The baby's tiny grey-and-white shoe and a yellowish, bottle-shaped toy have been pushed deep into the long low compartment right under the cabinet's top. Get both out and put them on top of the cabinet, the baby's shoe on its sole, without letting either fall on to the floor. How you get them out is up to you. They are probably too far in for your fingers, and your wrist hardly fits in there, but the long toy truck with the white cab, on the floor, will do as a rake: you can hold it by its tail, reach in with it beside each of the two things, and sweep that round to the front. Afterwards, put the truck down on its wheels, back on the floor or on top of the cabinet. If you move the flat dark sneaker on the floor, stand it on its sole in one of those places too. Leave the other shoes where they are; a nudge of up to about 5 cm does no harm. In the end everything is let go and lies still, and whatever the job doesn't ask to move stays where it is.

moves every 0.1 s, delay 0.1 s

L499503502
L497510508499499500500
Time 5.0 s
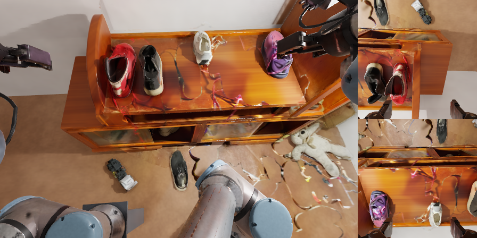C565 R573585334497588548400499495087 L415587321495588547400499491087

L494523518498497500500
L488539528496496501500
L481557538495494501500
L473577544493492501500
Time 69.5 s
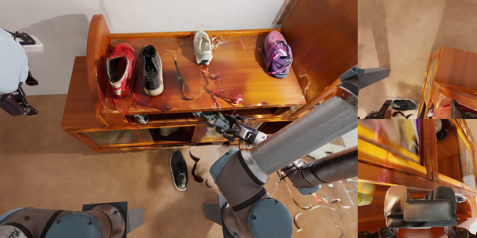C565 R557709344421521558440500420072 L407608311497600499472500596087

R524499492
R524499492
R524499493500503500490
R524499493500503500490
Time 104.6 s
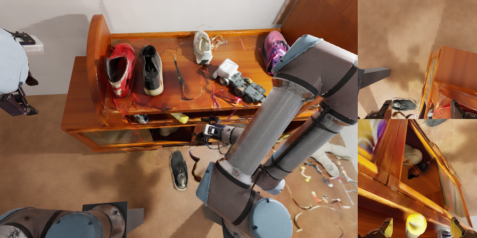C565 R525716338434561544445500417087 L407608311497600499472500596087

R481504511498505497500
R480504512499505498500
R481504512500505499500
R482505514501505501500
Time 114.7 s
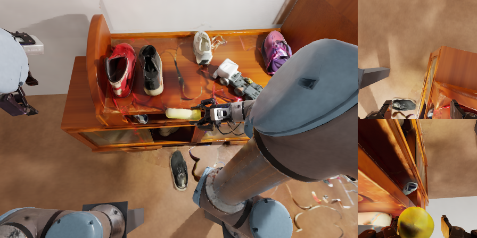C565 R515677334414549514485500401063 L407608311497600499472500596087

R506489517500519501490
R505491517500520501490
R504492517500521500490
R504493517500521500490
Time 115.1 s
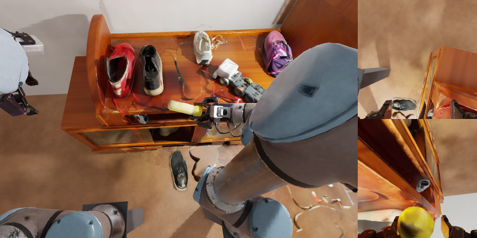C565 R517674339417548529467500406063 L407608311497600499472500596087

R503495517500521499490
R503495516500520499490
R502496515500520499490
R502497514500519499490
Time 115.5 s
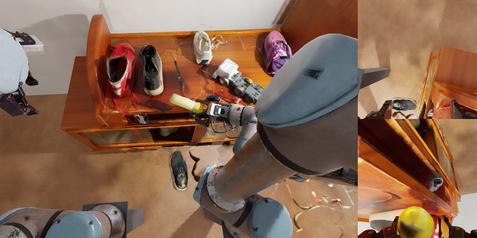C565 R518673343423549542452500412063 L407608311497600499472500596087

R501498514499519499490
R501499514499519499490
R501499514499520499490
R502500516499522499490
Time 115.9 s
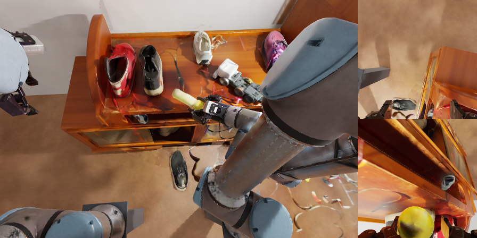C565 R518672347432550554437500422063 L407608311497600499472500596087

R502501517499525499490
R503502519499527499490
R504502521499529499490
R505503522499530500490
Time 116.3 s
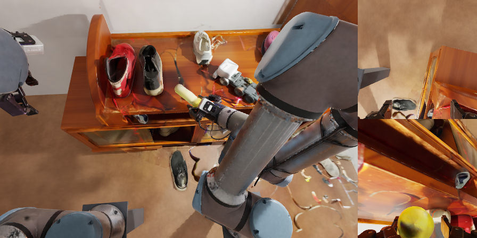C565 R519673350443552564425500433063 L407608311497600499472500596087

R505504522499530500490
R504503517500523500490
R504504516500522500490
R504505514501520500490
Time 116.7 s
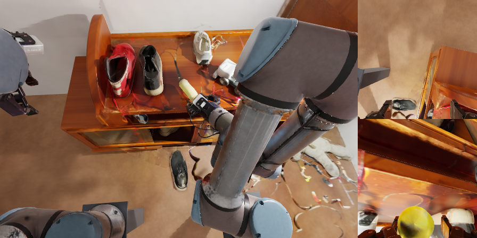C565 R520674355460553575412500453063 L407608311497600499472500596087

R505507514501519500490
R504506511501515500490
R504507509501513501490
R504507508501511501490
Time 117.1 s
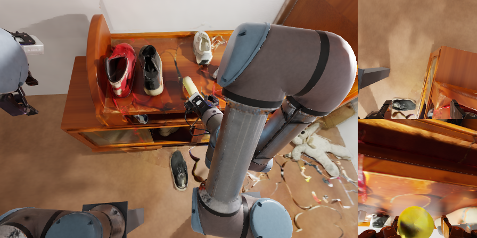C565 R521675358473553580405501468063 L407608311497600499472500596087

R504508507501510501490
R504508507501510500490
R503508507501509500490
R503507506501508500490
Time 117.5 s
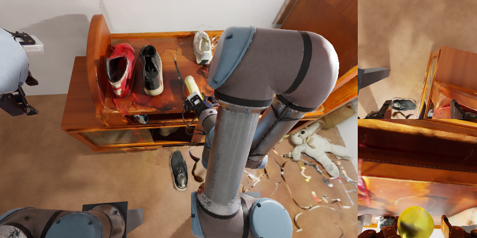C565 R522677360481552583403500478063 L407608311497600499472500596087

R503506505500507500490
R503506504500506500490
R502506504500505500490
R502506503501504500490
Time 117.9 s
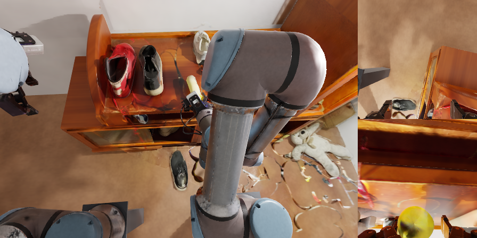C565 R522678361486552584401500483063 L407608311497600499472500596087

R502506503501504500490
R502505502501503500490
R502505502
R502505502501502500490
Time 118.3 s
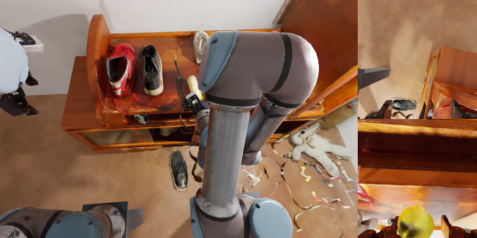C565 R523680362489551585401500487063 L407608311497600499472500596087

R502504502
R501504502501502500490
R501504502
R501504501
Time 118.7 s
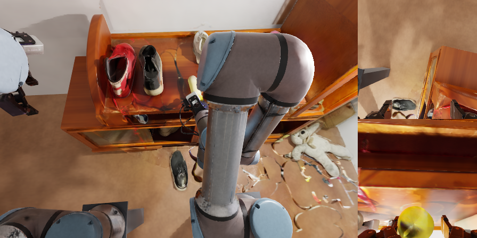C565 R523680362490551585401500488063 L407608311497600499472500596087

R501504501501502500490
R502505501
R502505501
R502505501501502500490
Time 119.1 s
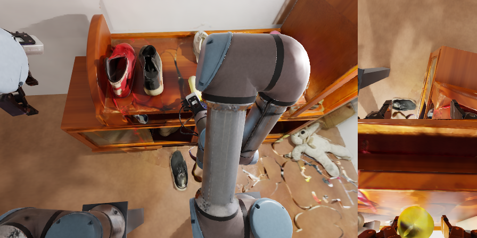C565 R523681363491550586401500490063 L407608311497600499472500596087

R501503501
R501502501
hold
hold
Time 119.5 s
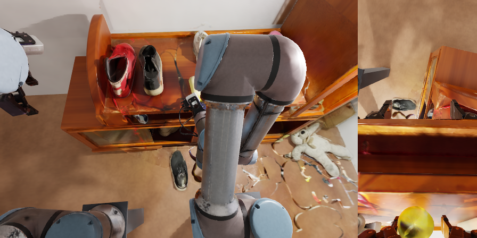C565 R524682363492550586400501491063 L407608311497600499472500596087

hold
hold
hold
R500500500500500500520
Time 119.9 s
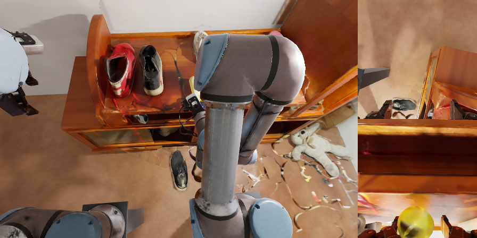C565 R524682363493550586400501491063 L407608311497600499472500596087

R500500500500500500520
R500500500500500500520
R500500500500500500520
R500500500499500500514
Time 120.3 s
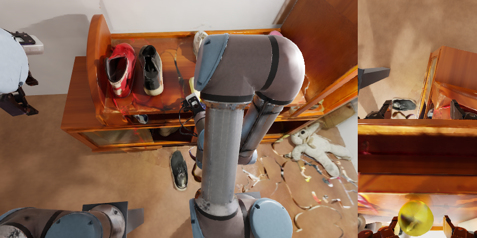C565 R524682363493550586400501491075 L407608311497600499472500596087

hold
hold
hold
hold
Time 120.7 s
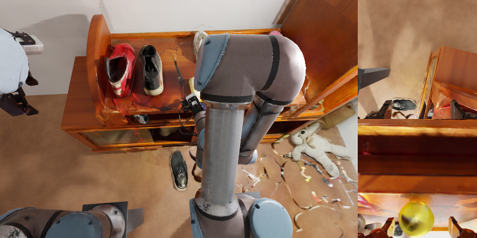C565 R524682363493550586400500491082 L407608311497600499472500596087

hold
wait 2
R500497495499500500500
R500494490497500500500
R501491486495500500500
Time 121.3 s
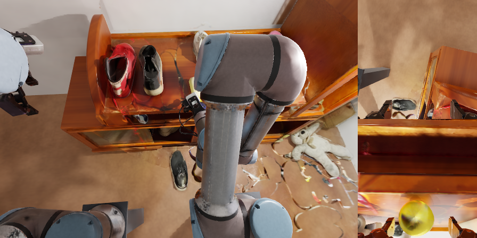C565 R524682363493551586400500491082 L407608311497600499472500596087

R501488485494500500500
R501485484494500500500
R501484486494500500500
R501482487495500500500
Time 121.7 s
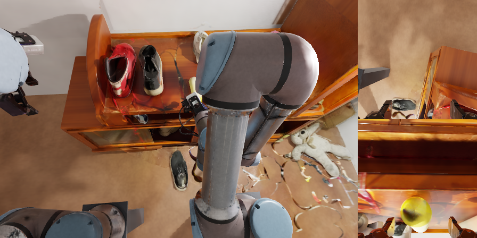C565 R524679359493554584400500491082 L407608311497600499472500596087

R501480489496500500500
R501480491497500499500
R501478493497500499505
R501478495498500499505
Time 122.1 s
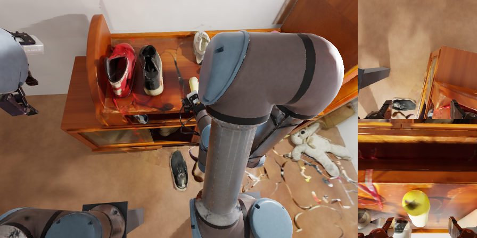C565 R524675357493557582400500491082 L407608311497600499472500596087

R500478496499500500505
R500483498499500500505
R500488499
R500493500
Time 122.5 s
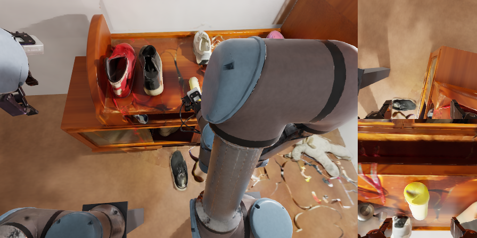C565 R524670355493559581400500491087 L407608311497600499472500596087

R500497500
hold
hold
hold
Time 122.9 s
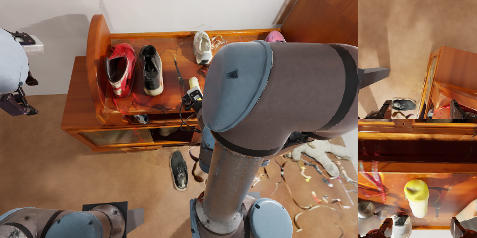C565 R524669355493559580400500491087 L407608311497600499472500596087

hold
R491507494499498500500
R469526476497494500500
R442549449493488500500
R420569420490482499500
R432559428491484499500
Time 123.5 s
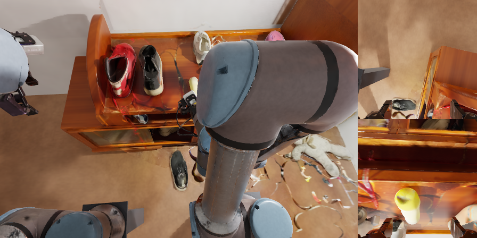C565 R518674350489561579401500487087 L407608311497600499472500596087

R431563412490482497500
R441558409490483497500
R452549418491485497500
R468535438494489497500
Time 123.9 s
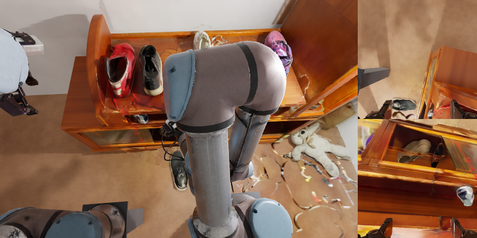C565 R503687333480567572403500474087 L407608311497600499472500596087

R481521460496493498500
R491511478498496499500
R496505489
R498503495
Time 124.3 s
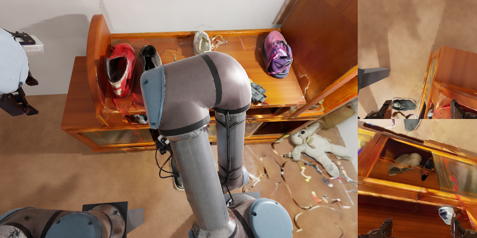C565 R495695319476571566406500466087 L407608311497600499472500596087

R499501498
hold
hold
hold
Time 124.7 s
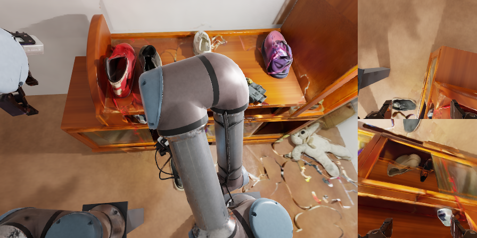C565 R495696317475571566406500465087 L407608311497600499472500596087

hold
R493505507501497501500
R475516523504490504500
R454531544508481507500
R436545560513472510500
R428553566518466512500
R432553561520465511500
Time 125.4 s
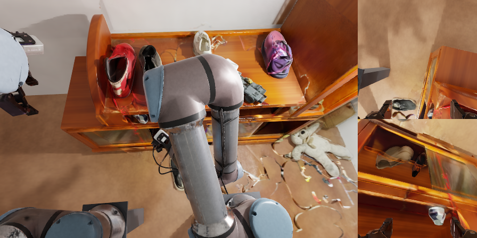C565 R487701324466567565410498456087 L407608311497600499472500596087

R447544547518470509500
R465530531514479506500
R481518518509487504500
R491509509505493502500
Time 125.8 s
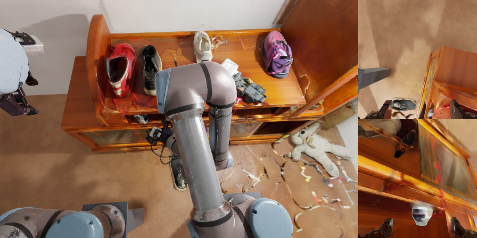C565 R472713337443554562426498433087 L407608311497600499472500596087

R496505505502497501500
R498502502
hold
hold
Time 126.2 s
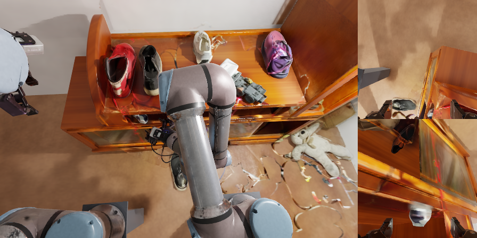C565 R469715339438550560430500429087 L407608311497600499472500596087

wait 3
R497502504501500501500
R492503508
R489504512502501502500
R486505515503501502500
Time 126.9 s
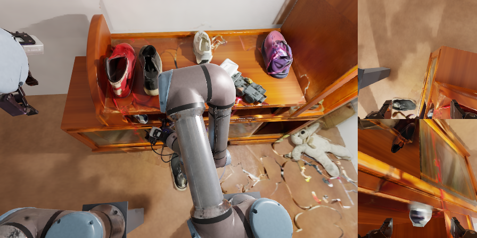C565 R468715340438550561430500429087 L407608311497600499472500596087

R485506516503501503500
R484506516503501503500
R484507516503501503500
R484507516502501503500
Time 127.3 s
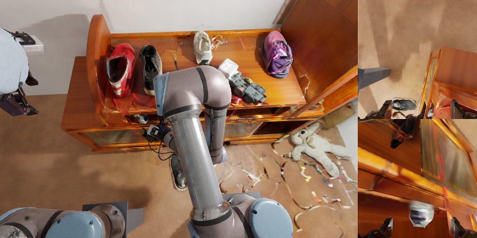C565 R465717344437547562429500429087 L407608311497600499472500596087

R485506516502501502500
R488505513
R489505512502500502500
R490504511
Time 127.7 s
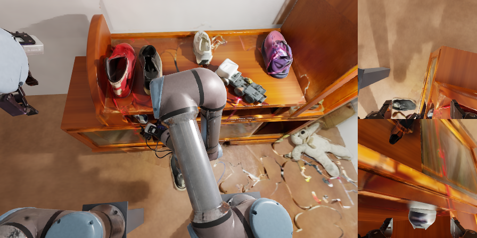C565 R461718348437545564429500430087 L407608311497600499472500596087

R490504510
R490504510
R491504509501500501500
R493503507
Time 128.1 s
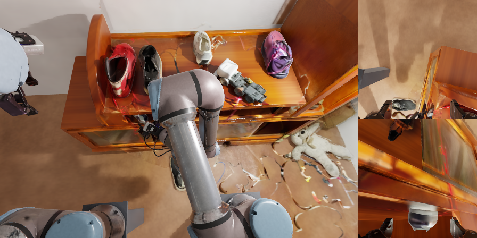C565 R459719350436543564429500429087 L407608311497600499472500596087

R493503506
R494502505
R494502505501501501500
R494502505
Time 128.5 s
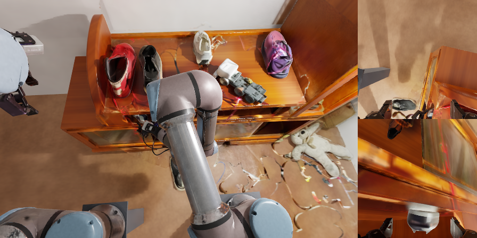C565 R457720352436542564429500429087 L407608311497600499472500596087

R495502505
R496502504
R496502504
R496502504
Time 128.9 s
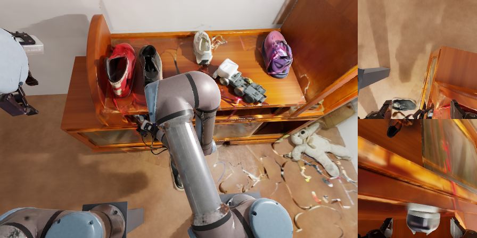C565 R456720353436542565429500430087 L407608311497600499472500596087

R496502504
R497502503501500501500
R497501503
R498501502
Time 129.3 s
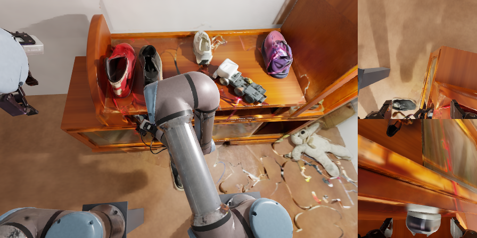C565 R455720354436541565429500430087 L407608311497600499472500596087

hold
hold
hold
R500499500500500500460
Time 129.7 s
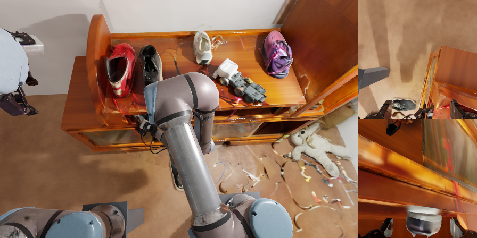C565 R455721354436541565429500430087 L407608311497600499472500596087

R500499500500500500460
R500500499500500500460
hold
R500500499500500500460
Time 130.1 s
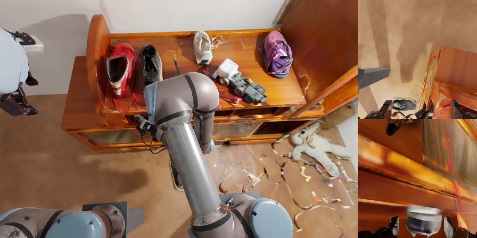C565 R455721354436541565429500430064 L407608311497600499472500596087

R500500500500500500460
R501500500500500500460
R501500500500500500460
R501500500500500500460
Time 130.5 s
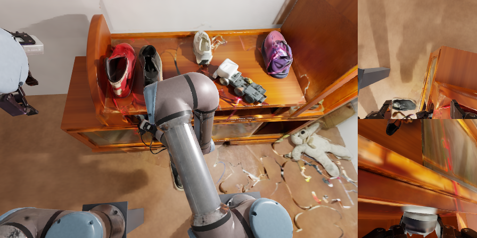C565 R455721354436540565429500430045 L407608311497600499472500596087

R500500500500500500460
R500500500500500500460
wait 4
R500498500
R500496500
R500494501
R500491501
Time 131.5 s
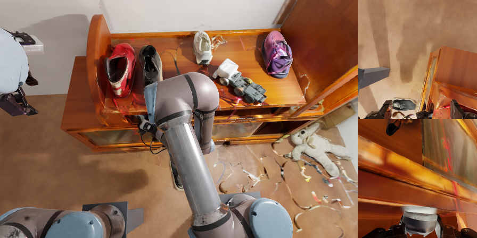C565 R455721354436541565429500430044 L407608311497600499472500596087

R500492501
R500494501
R500496501
R500497501
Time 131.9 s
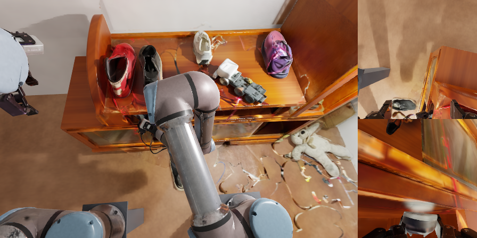C565 R455719354436541565429500430044 L407608311497600499472500596087

hold
hold
hold
hold
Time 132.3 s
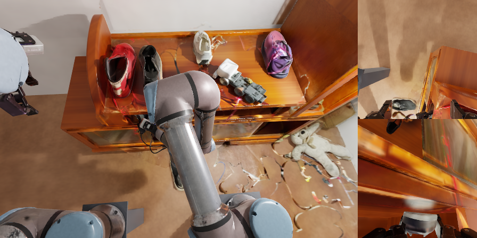C565 R455718354436540565429500430044 L407608311497600499472500596087

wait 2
R503500494500499500490
R506499489499498499490
R509497484499497499490
R511496481499497499490
R511494480499496499490
R512494480500496499490
